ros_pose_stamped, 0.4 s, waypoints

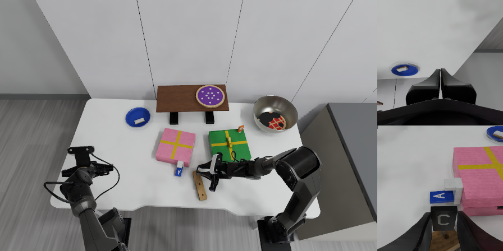R 219 -20 96, 25 85 -46, 96 -28 0, 25. L 203 393 199, 59 21 -78, -18 98 13, 0. Camera -131 37 982, 54 -1 -84, -1 -100 0
right_pose: {position: {x: 0.2195, y: -0.0196, z: 0.0955}, orientation: {x: -0.684, y: -0.513, z: -0.416, w: 0.310}}
right_gripper: {position: 0.0247}
left_pose: {position: {x: 0.2031, y: 0.3926, z: 0.1990}, orientation: {x: -0.062, y: 0.940, z: 0.093, w: 0.321}}
left_gripper: {position: 0.0000}

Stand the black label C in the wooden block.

right_pose: {position: {x: 0.2233, y: -0.0185, z: 0.0945}, orientation: {x: -0.687, y: -0.510, z: -0.417, w: 0.307}}
right_gripper: {position: 0.0000}
left_pose: {position: {x: 0.2031, y: 0.3927, z: 0.1989}, orientation: {x: -0.062, y: 0.940, z: 0.093, w: 0.321}}
